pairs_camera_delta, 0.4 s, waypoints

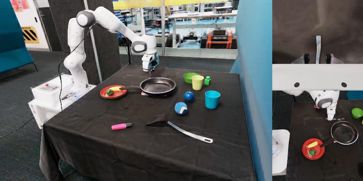R 123 -152 1304, 10 87 49, 53 -46 71, 34. Camera 558, -9 -88 -47

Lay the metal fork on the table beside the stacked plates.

position x=+6 y=+47 z=+28 rotation rx=-1.3 ry=-0.9 rz=+0.3 grip=+1
